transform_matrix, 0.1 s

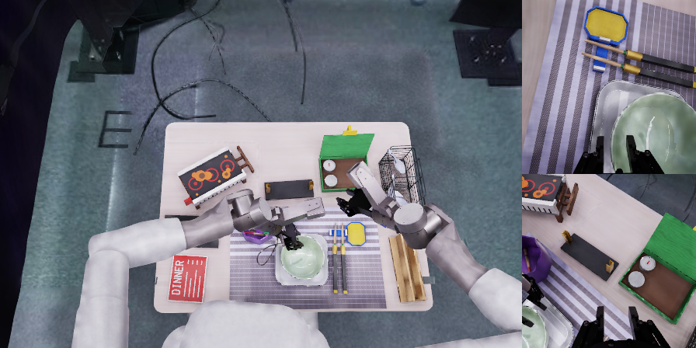R 419 -257 170, 49 42 -77, 64 -77 0, 29. L 326 -136 58, -9 -52 -85, -96 -17 21, 26. Camera 74 -17 1281, 35 -1 -94, -1 -100 1
right matrix: 0.589 0.643 0.490 0.419 0.491 -0.766 0.415 -0.257 0.643 -0.004 -0.766 0.170; gripper: 0.029
left matrix: 0.248 -0.964 -0.092 0.326 -0.839 -0.166 -0.519 -0.136 0.485 0.206 -0.850 0.058; gripper: 0.026

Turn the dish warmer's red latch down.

right gripper: 0.030
left matrix: 0.246 -0.965 -0.090 0.328 -0.835 -0.164 -0.525 -0.138 0.492 0.204 -0.847 0.061; gripper: 0.028
